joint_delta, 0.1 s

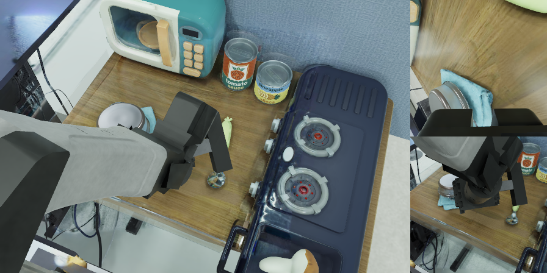R joints -8 87 30 -6 -30 49, 271 75 34, 47 43 -77, -59 -50 -64, 1. Camera 23 -163 603, 49 20 -85, 37 -93 0

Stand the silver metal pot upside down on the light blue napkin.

R496509499503518490499
